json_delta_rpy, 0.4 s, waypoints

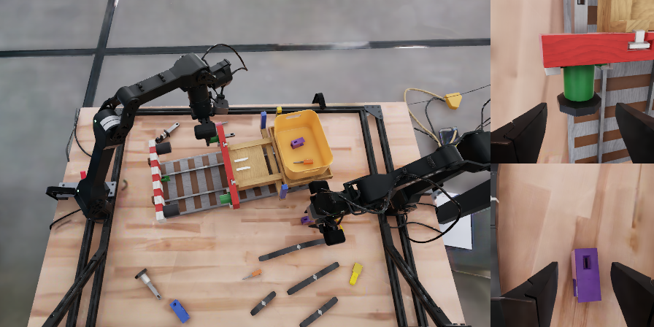R -42 -197 38, -2 50 -87, 97 21 10, 37. L 216 119 126, -24 -5 -97, -95 -18 25, 50. Camera -315 -10 1017, 43 1 -90, -1 -100 -1

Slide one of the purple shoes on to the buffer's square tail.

{"right": {"position": {"x": -0.1, "y": 14.9, "z": -20.4}, "rotation": {"roll": 0.3, "pitch": -0.1, "yaw": -0.5}, "grip": 0.42}, "left": {"position": {"x": 0.1, "y": -0.1, "z": 0.1}, "grip": 0.63}}
